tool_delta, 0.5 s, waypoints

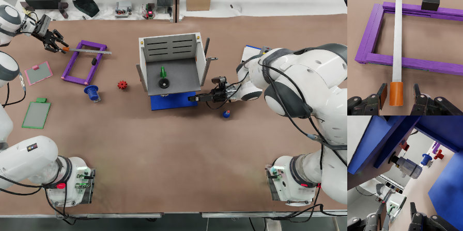R 86 831 398, -98 -6 -18, -15 84 52, 40. L -668 879 762, 50 86 -5, -10 0 -99, 44. Camera 935, -1 94 35, 100 1 0

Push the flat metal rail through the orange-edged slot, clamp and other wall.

R500500500500500500501 L492493507503500503499
